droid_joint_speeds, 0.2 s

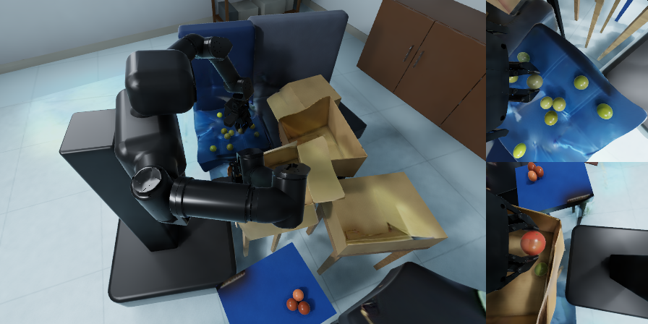R joints 84 -154 -46 -126 10 12 60, 260 -100 182, -3 -15 -99, 3 99 -15, 52. L joints 86 137 16 -77 -2 -17 -19, 384 419 63, 1 -1 -100, -64 77 -1, 33. Camera 110 -566 1126, 17 57 -80, 96 -28 0

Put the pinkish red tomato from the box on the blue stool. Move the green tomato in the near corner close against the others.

[-0.61, 0.67, 0.02, -0.38, -0.07, -0.52, 0.10, 0.53, -0.05, -0.51, -0.11, 0.11, 0.17, -0.04, -0.02, 0.72]
